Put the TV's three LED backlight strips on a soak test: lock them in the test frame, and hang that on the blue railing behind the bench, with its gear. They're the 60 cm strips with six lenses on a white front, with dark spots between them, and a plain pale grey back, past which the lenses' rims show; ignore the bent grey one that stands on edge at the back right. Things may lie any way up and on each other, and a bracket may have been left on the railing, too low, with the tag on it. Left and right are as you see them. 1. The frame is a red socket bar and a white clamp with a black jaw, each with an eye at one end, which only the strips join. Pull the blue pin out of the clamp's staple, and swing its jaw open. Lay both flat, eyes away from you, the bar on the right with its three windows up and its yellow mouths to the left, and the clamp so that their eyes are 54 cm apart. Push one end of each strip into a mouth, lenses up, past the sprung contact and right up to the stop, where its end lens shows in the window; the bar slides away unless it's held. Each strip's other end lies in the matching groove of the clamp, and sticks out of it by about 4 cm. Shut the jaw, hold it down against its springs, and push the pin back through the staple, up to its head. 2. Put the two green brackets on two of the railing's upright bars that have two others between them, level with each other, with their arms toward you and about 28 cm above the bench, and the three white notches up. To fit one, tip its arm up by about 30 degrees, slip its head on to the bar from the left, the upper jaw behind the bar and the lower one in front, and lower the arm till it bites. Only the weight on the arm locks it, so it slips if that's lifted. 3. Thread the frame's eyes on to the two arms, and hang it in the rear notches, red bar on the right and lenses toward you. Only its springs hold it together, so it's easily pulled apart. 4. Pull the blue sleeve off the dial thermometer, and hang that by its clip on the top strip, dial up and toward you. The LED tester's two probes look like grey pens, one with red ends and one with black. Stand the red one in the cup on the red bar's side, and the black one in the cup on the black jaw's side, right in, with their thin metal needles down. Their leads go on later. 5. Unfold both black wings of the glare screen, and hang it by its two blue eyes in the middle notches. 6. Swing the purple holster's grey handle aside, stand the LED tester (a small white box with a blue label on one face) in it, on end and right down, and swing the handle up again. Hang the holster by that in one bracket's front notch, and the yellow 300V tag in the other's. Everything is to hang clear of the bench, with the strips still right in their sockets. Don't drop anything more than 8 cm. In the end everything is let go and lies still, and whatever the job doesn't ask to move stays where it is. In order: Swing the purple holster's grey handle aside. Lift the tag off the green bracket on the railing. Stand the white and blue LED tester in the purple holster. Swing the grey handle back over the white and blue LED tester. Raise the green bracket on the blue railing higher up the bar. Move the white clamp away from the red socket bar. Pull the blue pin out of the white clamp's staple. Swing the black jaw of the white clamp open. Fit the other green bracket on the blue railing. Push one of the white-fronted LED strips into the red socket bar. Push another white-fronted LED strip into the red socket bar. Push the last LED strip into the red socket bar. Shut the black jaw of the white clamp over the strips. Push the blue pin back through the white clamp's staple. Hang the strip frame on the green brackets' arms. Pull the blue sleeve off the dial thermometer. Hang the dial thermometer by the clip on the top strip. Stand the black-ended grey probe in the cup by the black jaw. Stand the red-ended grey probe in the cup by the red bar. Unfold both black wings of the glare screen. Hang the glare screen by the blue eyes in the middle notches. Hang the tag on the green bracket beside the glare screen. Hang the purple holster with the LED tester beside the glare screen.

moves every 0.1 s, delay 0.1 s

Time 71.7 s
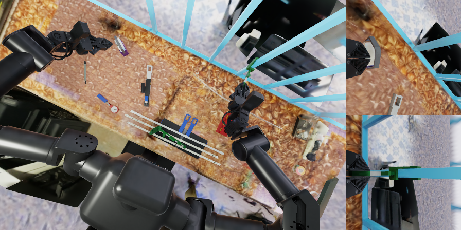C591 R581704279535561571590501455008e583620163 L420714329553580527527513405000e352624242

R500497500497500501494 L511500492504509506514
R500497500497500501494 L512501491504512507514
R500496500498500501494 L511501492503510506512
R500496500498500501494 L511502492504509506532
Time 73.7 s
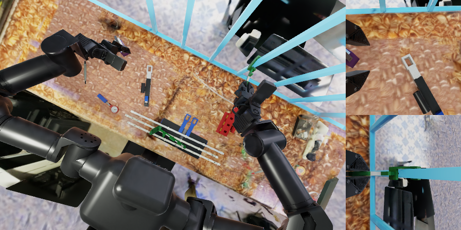C591 R581695279530573561590500456008e579611163 L439718316529594516445530422044e357632253

R501485501 L513506490501511504500
R500485501 L513507490501511504500
R500484501 L513507490501513505500
R500485502 L513507490500511503500
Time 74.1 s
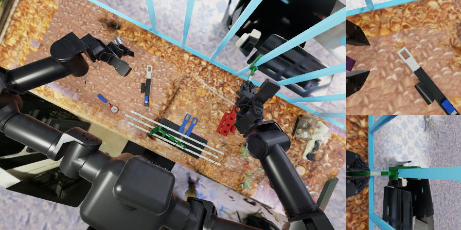C591 R581691279530573561590500456008e578609162 L442720313524596514432527432044e358641255

R501485502 L515508490499510502500
R501485501 L515508491500512503500e513553504
R500484501 L520504493500511501500
R500485501 L515502495501511502500
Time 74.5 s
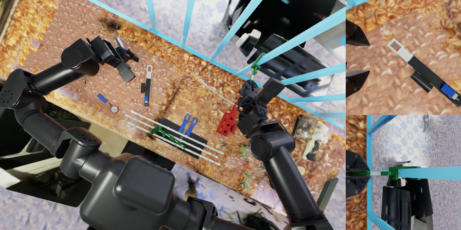C591 R581686279530573561590500455008e578607161 L446724309519598510420521444044e360662256

R500485501 L515503494501513503500
R500485502 L512504494500512504500
R500486502 L513504495500511503500
R500487501e501501497 L514505495500511503500
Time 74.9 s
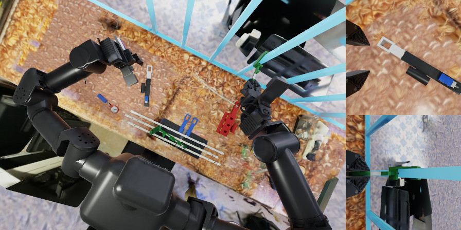C591 R581680279530573561590500455008e577606159 L450726306514599507409516461044e367670260

R500488501e501501496 L513506494500511503500
R500494502503500500494 L513506494500512503500e513502510
R500500501503500499494 L512507494500512503500e513499511
R499503499503500499494 L511506495500512504500
